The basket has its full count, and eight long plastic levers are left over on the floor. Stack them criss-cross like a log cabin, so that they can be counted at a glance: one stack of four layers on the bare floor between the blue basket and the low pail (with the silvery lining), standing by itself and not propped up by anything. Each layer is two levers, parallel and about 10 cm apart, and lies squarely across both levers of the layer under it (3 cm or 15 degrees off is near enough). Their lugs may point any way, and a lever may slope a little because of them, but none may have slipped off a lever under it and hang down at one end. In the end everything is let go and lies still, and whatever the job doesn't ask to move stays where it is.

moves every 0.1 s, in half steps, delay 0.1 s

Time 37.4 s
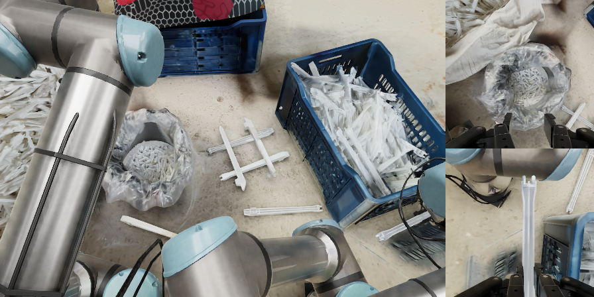C561 R608671306499600499458500591015 L442636356501600501560499580044

R298422527502502498490
R296442527
R302464527
R308480528502502498490
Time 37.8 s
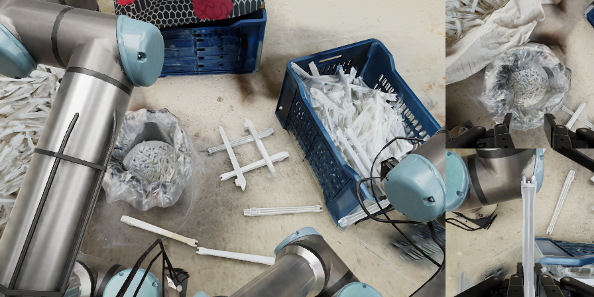C561 R584661310500600500459500591015 L442636356501600501560499580044

R312500532502502496490
R315514536
R315536548502504496490
R312554558502504496490
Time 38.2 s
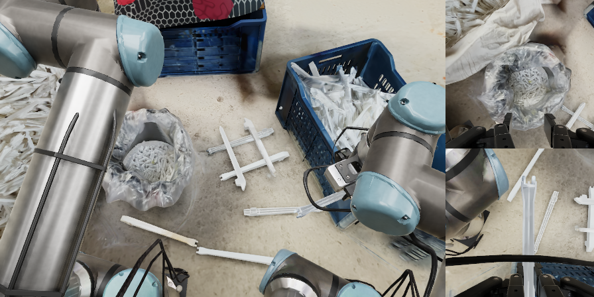C561 R562660314501600501460500591015 L442636356501600501560499580044

R321580575502504496490
R328598587502504496490
R351620603502504494490
R368636614502504494490
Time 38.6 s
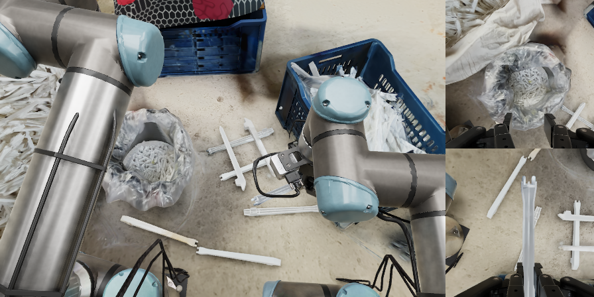C561 R541668323503600501461500592015 L442636356501600501560499580044

R396650624502504494490
R416658629502504496490
R437666632500504496490
R451672635500504496490
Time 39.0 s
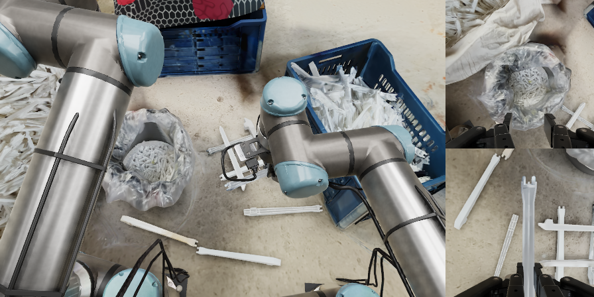C561 R527685338505600502463500593015 L442636356501600501560499580044

R468668626
R478664619500504496490
R488646597
R495630582
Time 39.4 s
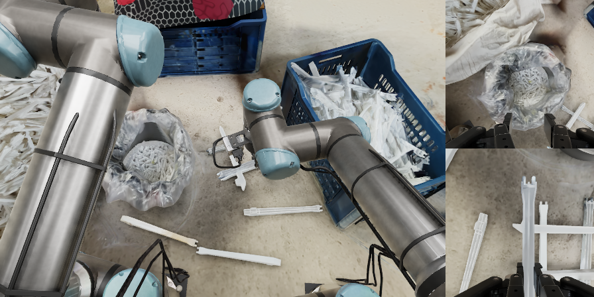C561 R523704353507600502464500593015 L442636356501600501560499580044

R498608560
R501590546
R502574532
R503562522
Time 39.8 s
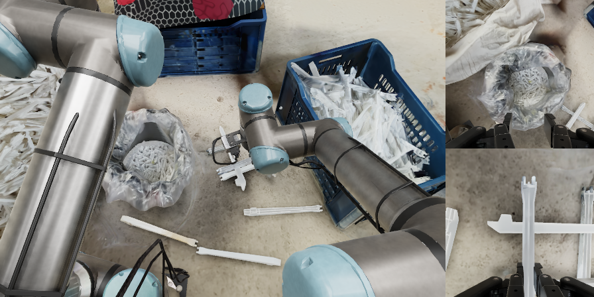C561 R522718362507600502465500594015 L442636356501600501560499580044

R503544512
R502530506
R502518502
R502510500
